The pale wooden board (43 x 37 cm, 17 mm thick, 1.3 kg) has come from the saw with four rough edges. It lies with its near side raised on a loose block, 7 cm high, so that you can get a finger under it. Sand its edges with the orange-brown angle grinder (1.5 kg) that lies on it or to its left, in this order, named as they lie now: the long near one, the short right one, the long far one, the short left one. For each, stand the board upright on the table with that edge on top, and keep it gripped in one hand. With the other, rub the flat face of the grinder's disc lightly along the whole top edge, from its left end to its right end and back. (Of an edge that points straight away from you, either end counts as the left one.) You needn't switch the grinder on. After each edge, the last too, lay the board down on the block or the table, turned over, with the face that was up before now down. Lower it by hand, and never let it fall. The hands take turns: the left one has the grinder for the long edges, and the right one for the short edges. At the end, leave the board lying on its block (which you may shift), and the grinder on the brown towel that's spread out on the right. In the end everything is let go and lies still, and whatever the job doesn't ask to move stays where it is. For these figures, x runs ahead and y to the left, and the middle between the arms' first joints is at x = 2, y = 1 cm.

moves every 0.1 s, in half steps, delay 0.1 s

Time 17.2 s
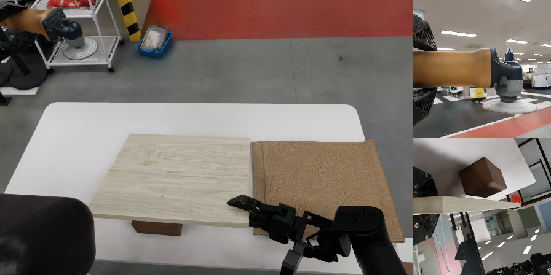C553 R500694338411513543503406534017e561640252 L388602424563496578498600506051e327604292

R493440514478504501490 L503506503
R491440516479502499490 L503508505498502500490
R484440510477504499490 L503508505
R475438506476508501490 L502510508
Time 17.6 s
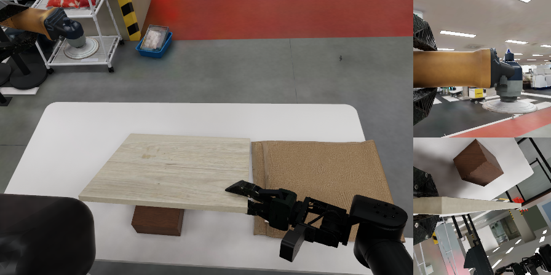C553 R499682342412520543504412548017e567632249 L388602425563496577499600506051e328604293

R476450501480508503490 L501512506
R471448500480510503490 L503514505498500500490
R466440502476512503490 L506516507496500499490
R471454498482508502490 L503516505
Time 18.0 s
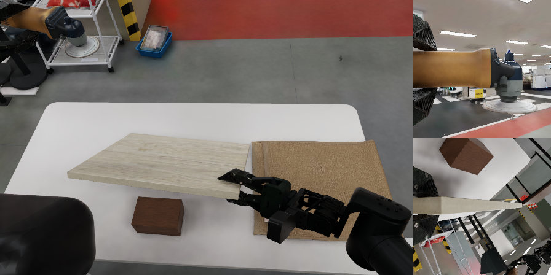C553 R495673343415525546509421560017e573621245 L388602426563496577499600506051e328604294

R469454499480510503490 L504518507
R462444503475516506490 L502520510496502501490
R471464498486508503490 L506518507
R473466500485510506490 L504516507
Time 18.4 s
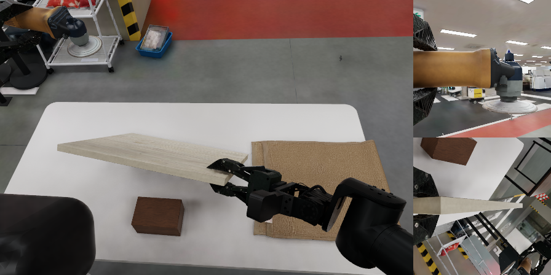C553 R489662344419531550519433572017e579604246 L389603427564496577501600505051e330605296

R467454508476518510490 L504516509
R466450512475516508490 L507520511496502501490
R473452515476516510490 L509520510
R482456521474516512490 L507520513496502499490
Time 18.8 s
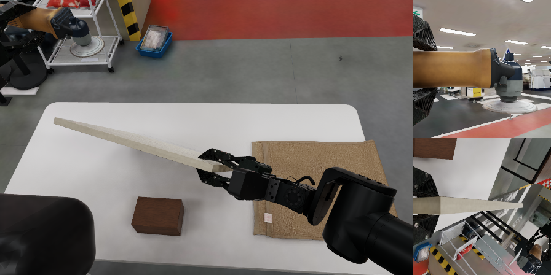C553 R484654347424535555533448579017e579596248 L390605429564496577501600504051e332606298

R488460527475516514490 L505520513
R500466537475512516490 L507520513
R512470544475510516490 L507518511496502501490
R527480553475508518490 L508516508
